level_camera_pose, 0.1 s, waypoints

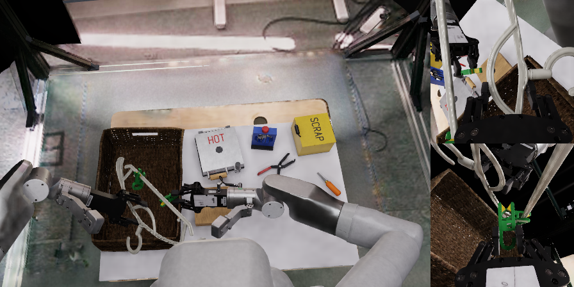R -122 1012 294, -100 3 3, -1 -84 55, 21. L -225 1002 251, 84 51 -15, -44 51 -74, 48. Camera 1238, -2 91 41, 100 2 0
R470753324400503503499416555021 L444751313584551485456551426048

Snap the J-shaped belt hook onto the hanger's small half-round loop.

R468751322400502503500416554000 L444751313584551485456551426009
